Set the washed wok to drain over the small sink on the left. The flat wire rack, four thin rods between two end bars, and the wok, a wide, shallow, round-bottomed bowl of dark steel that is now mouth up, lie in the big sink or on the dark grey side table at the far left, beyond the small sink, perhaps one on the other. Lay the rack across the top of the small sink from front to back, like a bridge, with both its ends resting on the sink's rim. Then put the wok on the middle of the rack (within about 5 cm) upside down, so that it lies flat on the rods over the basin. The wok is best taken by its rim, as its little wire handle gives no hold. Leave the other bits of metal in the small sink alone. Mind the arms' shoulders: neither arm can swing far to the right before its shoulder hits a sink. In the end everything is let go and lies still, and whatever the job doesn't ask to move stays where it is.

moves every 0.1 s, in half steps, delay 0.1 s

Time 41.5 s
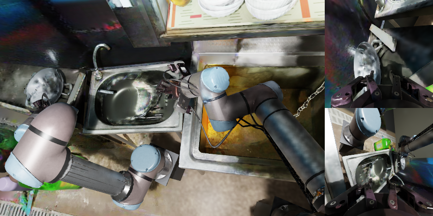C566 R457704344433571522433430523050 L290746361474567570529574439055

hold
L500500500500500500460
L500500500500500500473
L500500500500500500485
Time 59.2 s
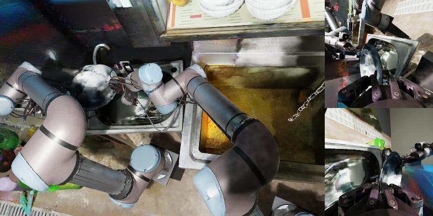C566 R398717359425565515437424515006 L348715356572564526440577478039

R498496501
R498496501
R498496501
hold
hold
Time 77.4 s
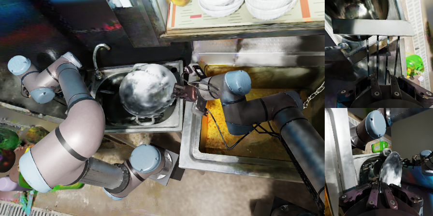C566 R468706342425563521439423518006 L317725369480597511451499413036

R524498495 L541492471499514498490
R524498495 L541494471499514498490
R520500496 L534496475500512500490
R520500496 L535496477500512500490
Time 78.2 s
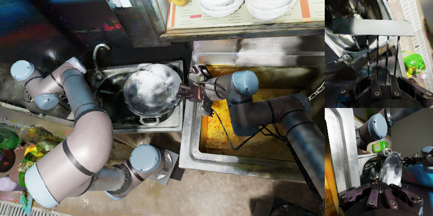C566 R473705341425563521439423518006 L325722363481597513442500419036

R524498495 L544494472499516498490
R524500495 L544494472499516498490
R524500495 L544496472499516498490
R519500494 L537498476500514500490
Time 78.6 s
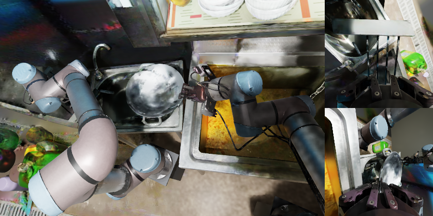C566 R475705340425563521439423518006 L330721360482597514437500423036

R519500494 L537498478498514501490
R519500494 L537498478498514501490
R522500496 L541498477498516501490
R524500495501502502494 L543498477499518498490
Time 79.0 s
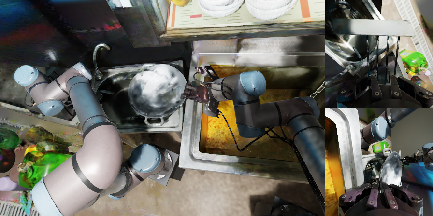C566 R477705340425563521439423518006 L335720357483597515432499427036

R524498495 L545498476499518498490
R524498495 L545498476499518498490
R524498495 L545498476499518498490
R524500495 L543498477500518500490
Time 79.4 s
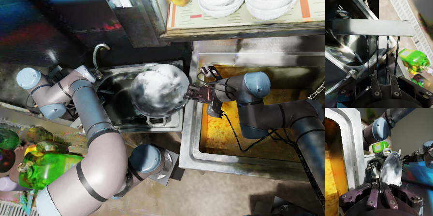C566 R480705339425563522440422518006 L340720355484597516427500432036

R524500495 L544498479500518500490
R524500495 L546500478500518500490
R525500494 L546500480500518500490
R525500494 L548502479499518498490
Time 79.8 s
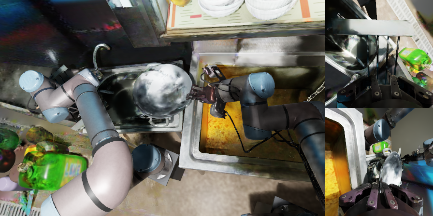C566 R483705339425563522440422518006 L345719352485597518422499437036

R525500494 L548502479499520498490
R525500494 L548502479498520499490
R525500494 L548502479498520499490
R522500496 L540502482498516501490
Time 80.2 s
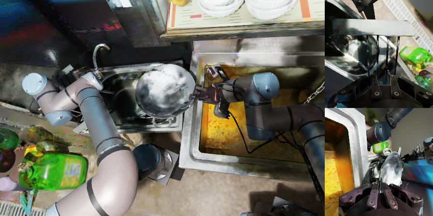C566 R486705338425563522440422518006 L350719350487597519417500444036

R522500496 L541504484500516500490
R522500496 L542506486500516500490
R524500495 L546506486499518498490
R525500494 L548506486499518498490
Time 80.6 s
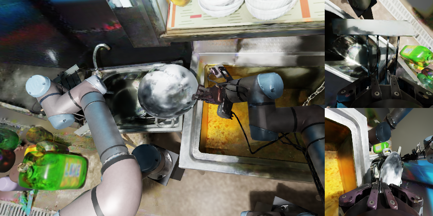C566 R488705338425563522440422518006 L355719348488597519414499449036

R525500494 L550508485499518498490
R526500496500502500494 L550508485499518498490
R526500496 L550508485500520500490
R522500496 L544508487500516500490
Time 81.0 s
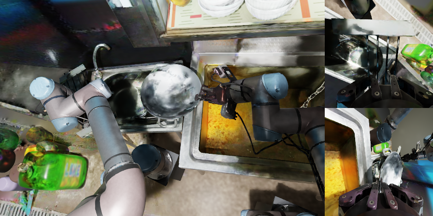C566 R491705337425563522440422518006 L361719346490597520410500456036

R522500496 L545508491500516500490
R522500496 L546510493498516501490
R522500496 L546512495498516499490
R524500495 L548512494498516499490
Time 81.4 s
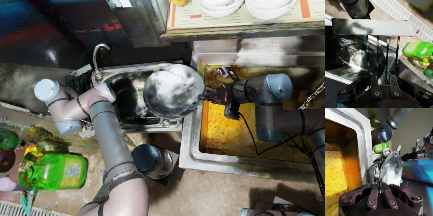C566 R494705337425563522440422519006 L366719345491597521407499462036

R524500495 L548514494499516498490
R524500495 L550514493499516498490
R524500495 L550514493500518500490
R524500495 L550514493500518500490
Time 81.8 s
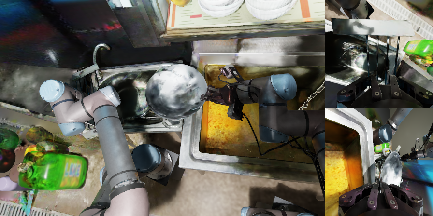C566 R497705336425563522440422519006 L372720345492597521405499469036

R518500497 L540512494500514500490
R518500497 L541514496500512500490
R518502497 L539516499498512499490
R520502496 L544518499498512499490
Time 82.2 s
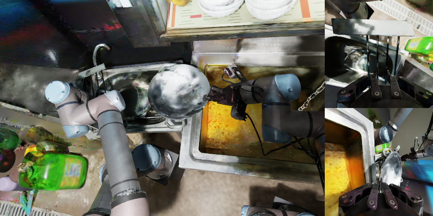C566 R499705336425563522440422519006 L377722344494597522403499475036

R522502496 L546518501498512499490
R524502495 L546520501498512501490
R524500495 L547520503500512500490
R524500495 L547520503500512500490
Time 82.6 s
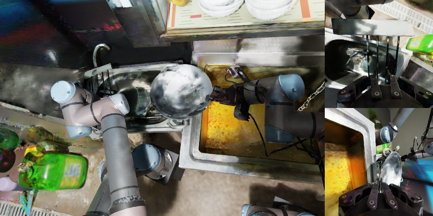C566 R502705336425563522440422519006 L382723345495597522402499480036

R524500495 L547520503500512500490
R518500497 L538516501500510500490
R518500497500502500494 L538518503498510501490
R518502497 L538520503498508501490
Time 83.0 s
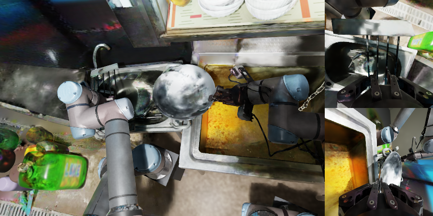C566 R504705335425563522440422519006 L388725345496597523401499484036

R520502496 L542522506498508499490
R522502496 L542524508498508499490
R524502495 L544524508499508498490
R524500495 L544524508500510500490
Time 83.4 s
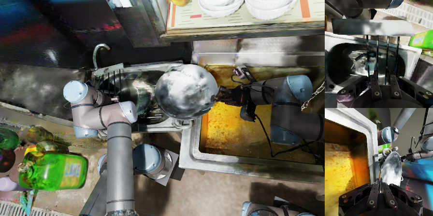C566 R506705335426563523440422519006 L392727346497597522401499488036

R524500495 L545524510500510500490
R524500495 L545524510500510500490
R518500497 L536520508500506500490
R514500498 L534520509500506500490
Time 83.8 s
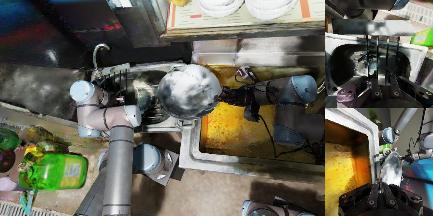C566 R509705334426563523440422519006 L398730347498597523400500492036

R508502498 L534520511
R504500499 L537522512500504500490
L539524513498504501490
L540526515498506501490
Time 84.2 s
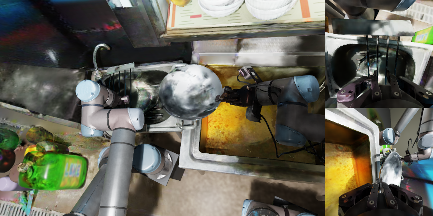C566 R510705334426563523440422519006 L401731349498597523400500494036

L540526515
L542526515
L542528515500506500490
L534524511
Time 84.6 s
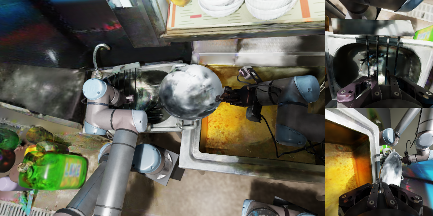C566 R511705334426563523440422519006 L407734351498597522400499496036

L530526510
L526526509
L524528510
L521528508
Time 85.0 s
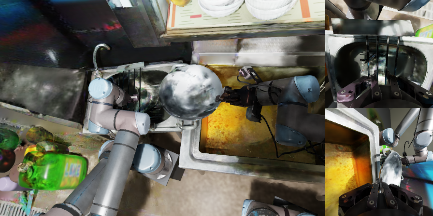C566 R510705334425563523440422519006 L411737352499597523400499498036

L519528509498502501490
L519526507
L516524506
L516524506
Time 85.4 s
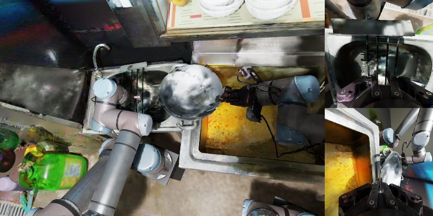C566 R510705334425563523440422519006 L413740353499597523400499498036

L514522504
L512520505500502500490
L511518503
L509516503
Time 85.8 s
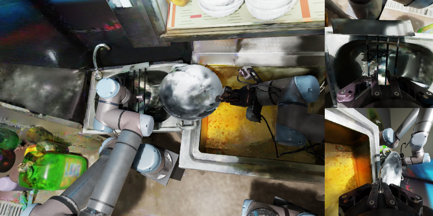C566 R510705334425563523440422519006 L415742354499597522400499499036

L509516502
L507514502
L507514502
L507512502
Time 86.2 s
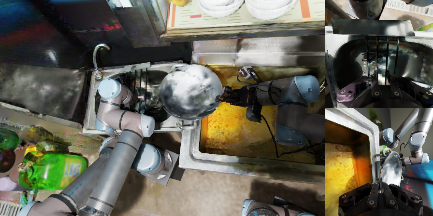C566 R511705334426563523440422519006 L416743355499597523400499499036

L506512500
L506512500
L504510501
L504510501
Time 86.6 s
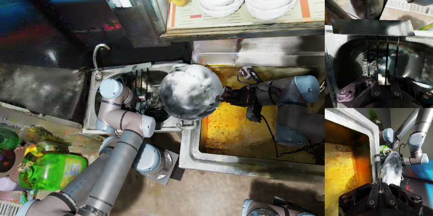C566 R511705334426563523440422519006 L417744355499597523400499499036

L502510499
L502512499
L500512500
L499512498
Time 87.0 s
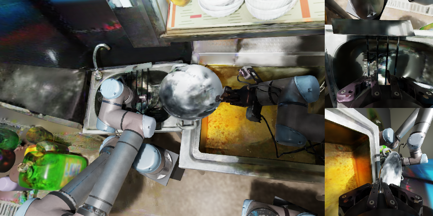C566 R511705334426563523440422519006 L417745355499597523400499499036

L499512498
L499512498
L499510498
L499508498
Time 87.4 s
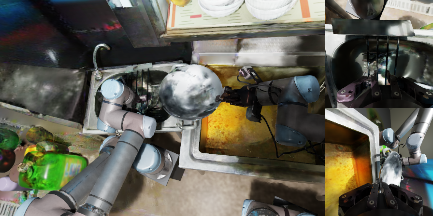C566 R511705334426563523440422519006 L417746355499597523400499499036

L499506498
L499506498
L499504498
hold
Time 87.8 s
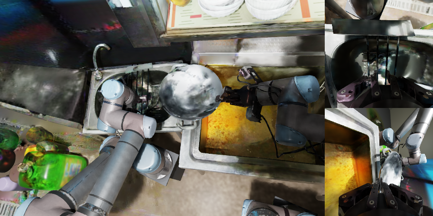C566 R511705334426563523440422519006 L417746355499597523400499499036

hold
hold
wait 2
L500500500500502500514
L500500500500502500510
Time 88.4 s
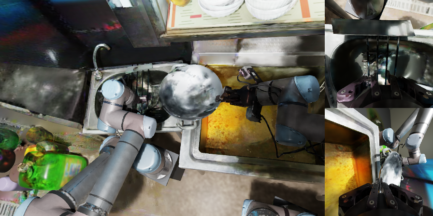C566 R510705334426563523440422519006 L417747355499597522400499499036

L500500500500502500510
L501500502500500500510
L500500500500500500506
hold
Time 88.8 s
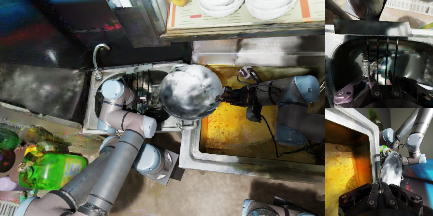C566 R510705334426563523440422519006 L417747355499597523400499500046

hold
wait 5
R492502502 L499488498499500498505
R484502503 L497476497499502496505
R476502505 L494464495499502496505
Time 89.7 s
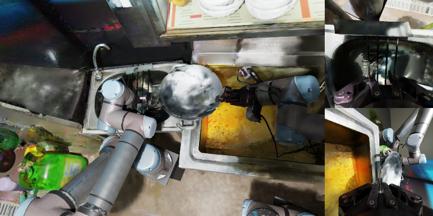C566 R510705334426563523440422519006 L417747355499597522400499500045

R471502507 L493458496498502494505
R469502507 L492454494496502495500
R466502506 L492452494496502495500
R466502506501498502493 L492452494496502495500
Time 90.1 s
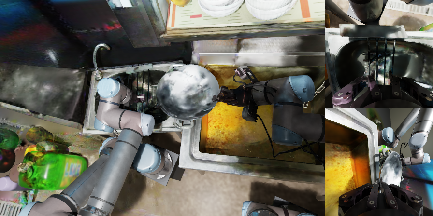C566 R507705335426563523440422519006 L416742354502598521400501501050

R471500507 L493456496
R469500507 L487458498498504492500
R465500508 L484460501497506489500
R461500508 L478462502494506485500
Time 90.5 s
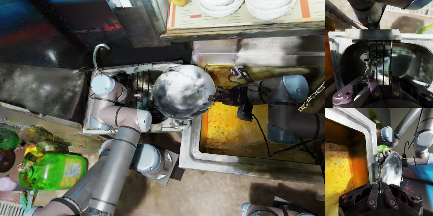C566 R503706336425562523441422519006 L415737354504598520400504502050

R459500508502498501493 L475462506493508483500
R459500508 L473462506492508481500
R459500508 L471462507492508481500
R469500507 L477470507494506485500
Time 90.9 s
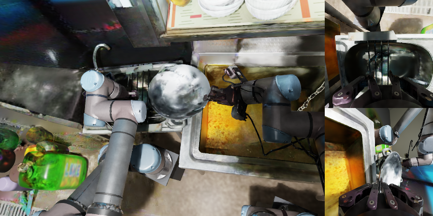C566 R499706336425562522441421518006 L413733354510598518401509504050

R467500508 L477470507494506485500
R467502508500498500493 L477470507494506485500
R462502507 L477466507493506483500
R459502508 L475464506492508481500
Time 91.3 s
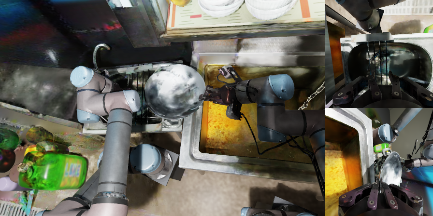C566 R494706337424562522441421517006 L410728355518597514402517507050

R457502509501498502493 L473462506492508481500
R459500508 L475462506492508481500
R457500509 L475462507490508482500
R457500509501498502493 L475460507490508480500
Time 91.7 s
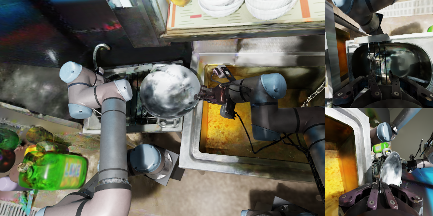C566 R489706338424561521441421517006 L407724355525596510403524509050

R455500509 L475460507490508480500
R455502509 L475458507492508479500
R455502509501496502493 L475458507492508479500
R461502508 L479462506492508481500
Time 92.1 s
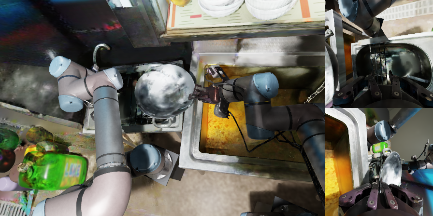C566 R484706339423561521441421517006 L404719356533594505406533511050

R459500508 L479462506492508481500
R457500509 L481462506492508481500
R455500509 L481460506492508479500
R453502510 L479458508490508480500
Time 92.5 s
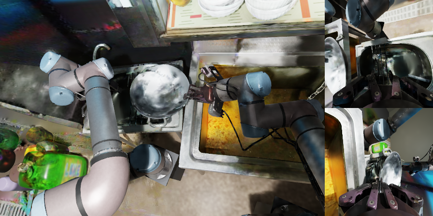C566 R479707340423560520442420516006 L401714356541591501409540513050

R453502510501498502493 L479456508489508478500
R461502510 L483464507492506481500
R461500510 L485464506492506481500
R461500508 L487464506492508481500
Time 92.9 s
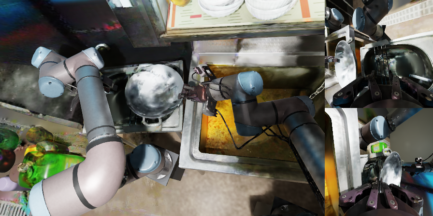C566 R474707341423560520442420515006 L399710357547588496413547514050

R459500508501498502493 L487462506492508481500
R459500508 L488462508492508481500
R461500508 L488464508493508483500
R463500509 L490466507493506483500
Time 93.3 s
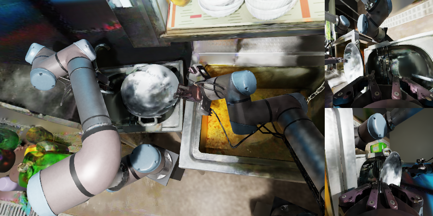C566 R469707342422560519442420515006 L398705358554583491418555515050

R469500507 L491472505494506487500
R473500506502498499493 L493474504494504487500
R475502506 L493478504495504489500
R476502505 L495480506495504489500
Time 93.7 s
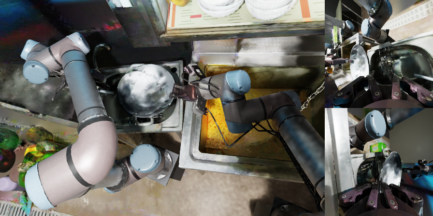C566 R465707343422559519442420514006 L397701358559580487422560515050

R478500504 L495480506495504491500
R478500504 L497482505495504491500
R480500504 L497484505497504490500
R483500505 L497486505498504492500
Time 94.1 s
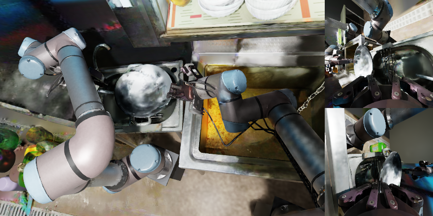C566 R462707343422560518442420514006 L396699359562577485425564515050

R485500505501498502493 L497486503498502492500
R487500504 L497488503498502494500
R489500503 L497488503498502494500
R488498502 L497490503
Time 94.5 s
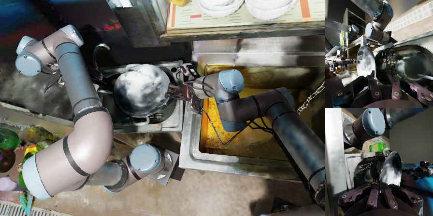C566 R460707344422559518442420513006 L396697359564575483427566516050

R490498501 L499492502498502494500
R490498501 L499492502
R490498503 L499494502
R490500503 L499494502497502497500
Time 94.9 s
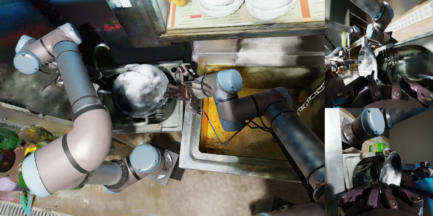C566 R459707344421559518442419513006 L396696359565574482428568516050

R490500503 L499494502
R492500502 L497492503497502497500
R492500502 L497492503
R492500502 L497494503499502496500
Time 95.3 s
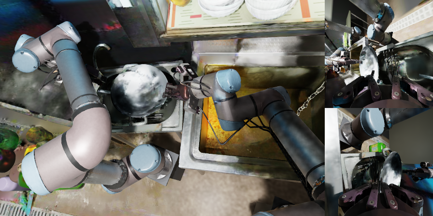C566 R458707344421559518443419513006 L396695359566572481429569515050

R492500502 L499494502
R492500502 L499494502499502496500
R494500502 L499496502
R496498501 L499496502
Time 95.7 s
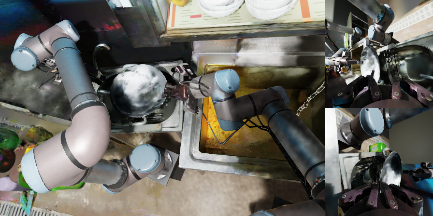C566 R457707344421559518443419513006 L396694360567572480430570516050

hold
hold
hold
hold
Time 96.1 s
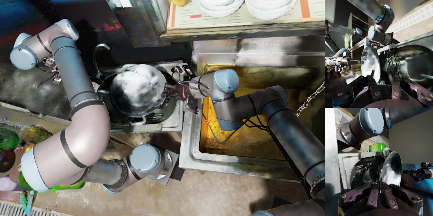C566 R457707344421559518443419513006 L395693360567571480431570516050

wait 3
L508510498
L515516495
L521522494
L525524493
L525524493
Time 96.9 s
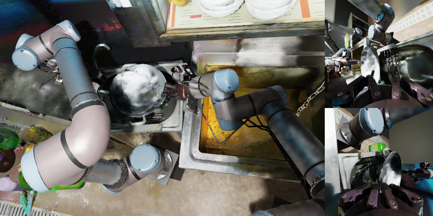C566 R457707345421559518443419513006 L397695360568571480431571516050

L523524493
L521522494
L519520494502500499500
L519518494
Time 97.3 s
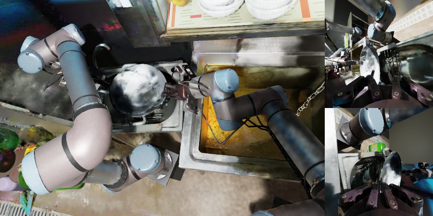C566 R457707345421559518443419513006 L399698359568571480431571516050

L517516495
L515514495
L513512496
L511510497
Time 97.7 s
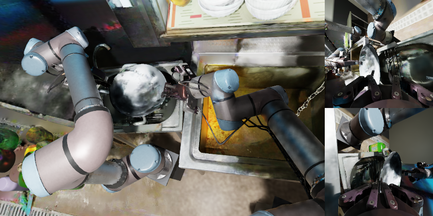C566 R457707345421559518443419513006 L401700358568571480431571516050

L511510497
L511508497
L510508497
L508506498
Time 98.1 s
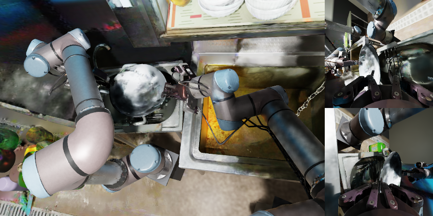C566 R457707345421559518443419513006 L402701358568571480431571516050

L508506498
L508506498
L507506496
L507506496
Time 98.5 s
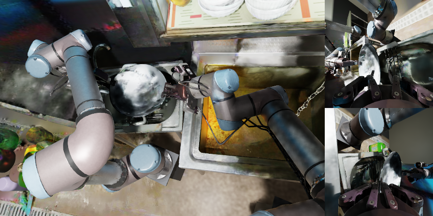C566 R457707344421559518443419513006 L403702358568571480431571516050

L505506496
L506506498
L506506498
L508506498
